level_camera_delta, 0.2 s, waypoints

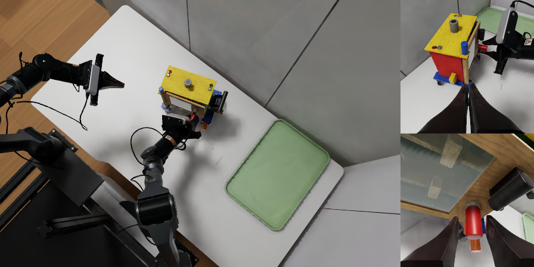R -32 1071 290, 56 45 70, 81 -50 -32, 33. L -260 915 361, 85 53 -4, -5 1 -100, 2. Camera 1191, 0 98 22, 100 0 0

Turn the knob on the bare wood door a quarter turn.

R501500501501500500496 L500500500500500500500
